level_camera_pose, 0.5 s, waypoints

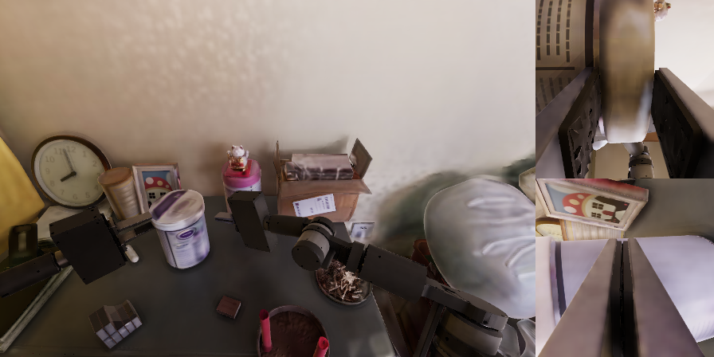R -132 462 487, -83 31 46, 27 95 -16, 0. L -296 411 414, 76 1 65, 1 -100 0, 24. Base. Camera 583, 0 56 83, 100 0 0
R467616372417531546527595484000 L426603354576501565501400500024 B500500500

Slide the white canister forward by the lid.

R466617372417532546528595484000 L426603352577501564501400500000
